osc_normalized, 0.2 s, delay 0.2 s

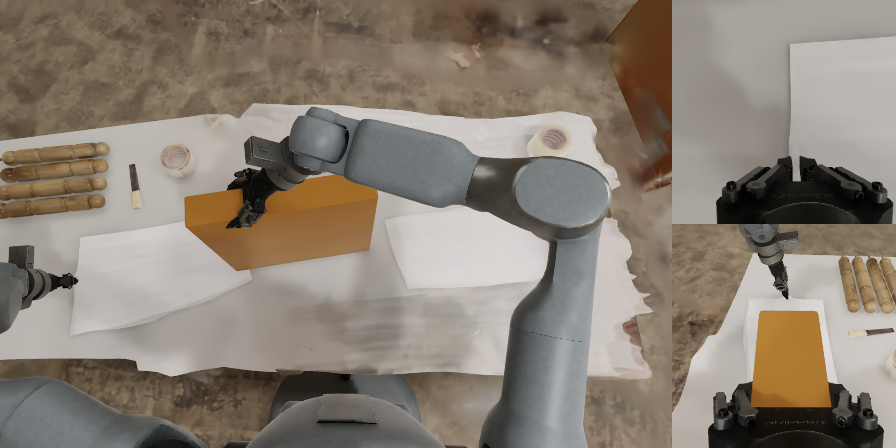R 441 245 357, -13 69 -71, 99 17 -1, 68. L 361 761 24, 24 14 -96, 12 -99 -11, 9. Camera 140 3 1124, 34 2 -94, 1 -100 -2

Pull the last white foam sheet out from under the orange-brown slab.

[0.000, 0.000, 0.000, 0.000, 0.000, 0.000, 0.46, -0.015, 0.162, 0.003, 0.145, 0.005, -0.005, 1.00]
